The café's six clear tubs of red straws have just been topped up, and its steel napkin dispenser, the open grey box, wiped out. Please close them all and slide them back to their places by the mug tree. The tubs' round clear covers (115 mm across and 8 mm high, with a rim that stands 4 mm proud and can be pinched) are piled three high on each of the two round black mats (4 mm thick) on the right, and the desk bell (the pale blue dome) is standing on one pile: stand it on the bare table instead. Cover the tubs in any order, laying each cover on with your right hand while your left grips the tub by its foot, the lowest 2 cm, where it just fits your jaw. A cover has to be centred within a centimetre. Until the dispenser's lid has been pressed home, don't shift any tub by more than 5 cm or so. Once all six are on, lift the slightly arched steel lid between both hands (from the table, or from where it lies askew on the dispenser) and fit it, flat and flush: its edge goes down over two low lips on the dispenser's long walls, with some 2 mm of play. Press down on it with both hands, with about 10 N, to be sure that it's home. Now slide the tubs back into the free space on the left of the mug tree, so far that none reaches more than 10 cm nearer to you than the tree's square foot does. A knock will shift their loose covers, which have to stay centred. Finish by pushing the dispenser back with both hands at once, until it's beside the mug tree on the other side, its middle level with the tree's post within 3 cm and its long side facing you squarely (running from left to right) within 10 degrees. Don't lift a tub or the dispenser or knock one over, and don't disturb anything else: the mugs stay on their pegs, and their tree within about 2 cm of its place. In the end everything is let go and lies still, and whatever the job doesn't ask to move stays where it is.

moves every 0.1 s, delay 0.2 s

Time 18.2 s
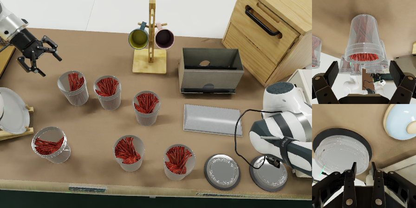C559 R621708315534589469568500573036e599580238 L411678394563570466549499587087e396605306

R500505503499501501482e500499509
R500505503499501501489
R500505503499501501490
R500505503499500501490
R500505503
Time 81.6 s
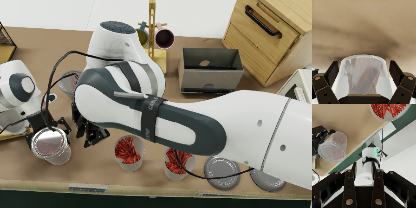C559 R456655312467590471568501427035e575585261 L418714325533576444586500551087e404585271

R544476493497492500500
R547476494497492501500 L499498502
R548476494497492501500 L498497503
R540481493497493501500 L498496503
R539486493497493501500 L495492507
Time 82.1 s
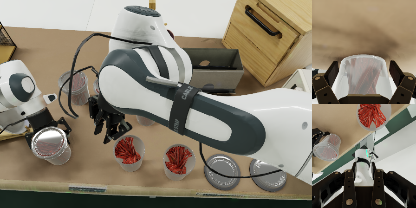C559 R470647311470590468574501433035e582582255 L418714325533576444586499551087e404585271

R540489492497493501500 L493488510
R542493493497493501500 L490480514
R544494494497493501500 L487473516
R544495494497493501500 L484463517
R544496493497493501500 L481456517
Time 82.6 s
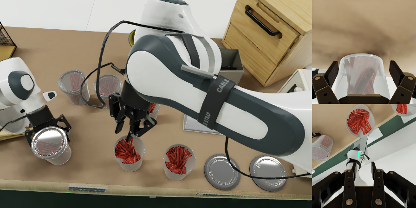C559 R485644311473590465579500439035e589580250 L418712327534577446586498551087e404584271

R541496493498493501500 L479450515
R538497494498494501500 L479447513498500502500
R532497494499495500500 L481452510498500502500
R531498495499495500500 L487452509499499503500
R532499496499494499500 L491452508500499505500
